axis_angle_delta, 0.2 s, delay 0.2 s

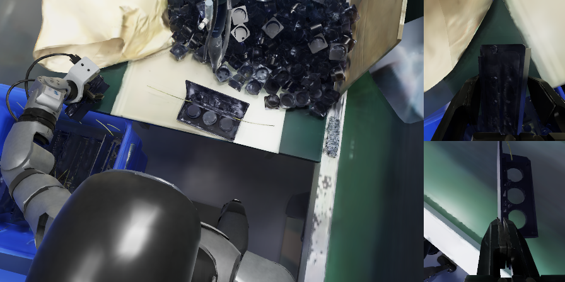R -153 -433 85, 37 -51 -77, -79 -61 2, 2. L 316 357 45, 45 -5 -89, -44 -88 -17, 56. Camera 92 -47 757, 22 6 -97, 24 -97 -1

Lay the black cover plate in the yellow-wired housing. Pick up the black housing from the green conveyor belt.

right position: -0.3 -0.3 0.5; rotation: -0.95 0.21 -0.22 1.3; gripper: 0.0
left gripper: 4.0
